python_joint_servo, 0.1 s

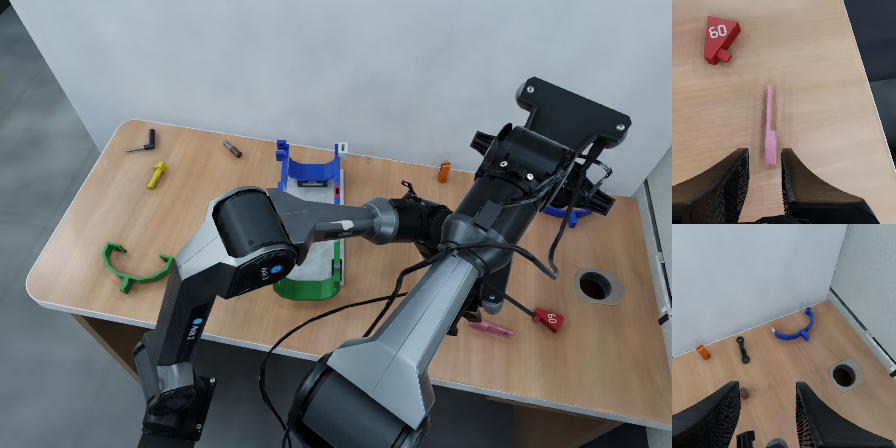R joints -28 67 -75 -1 57 1, 285 -294 321, 65 -32 -69, -44 -90 0, 36. L joints -55 117 -81 -32 42 66, 216 -273 56, -8 -50 -86, -99 16 0, 22. Camera -178 -117 807, 56 11 -82, 20 -98 1
right.servo_j([-0.492, 1.168, -1.301, -0.022, 1.003, 0.026])
right.gripper.move(0.036)
left.servo_j([-0.967, 2.043, -1.418, -0.556, 0.725, 1.155])
left.gripper.move(0.022)

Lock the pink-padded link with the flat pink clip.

right.gripper.move(0.037)
left.servo_j([-0.981, 2.084, -1.417, -0.568, 0.688, 1.174])
left.gripper.move(0.023)
